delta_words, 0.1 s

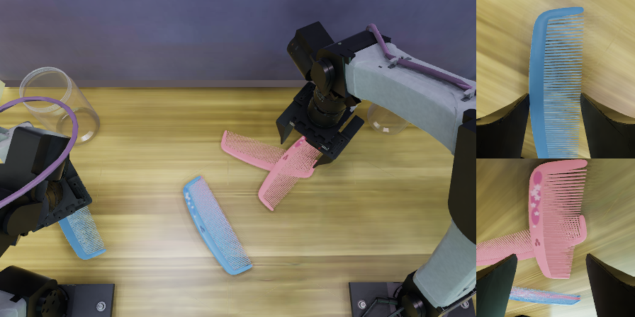R 129 668 277, 0 100 0, 77 0 -64, 73. L -298 660 171, -25 87 43, 87 0 50, 53. Camera 717, 1 93 36, 100 -1 0

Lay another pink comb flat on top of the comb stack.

R right 6 down 3 away 4 tipaway 0 close 1 L right 0 close 11
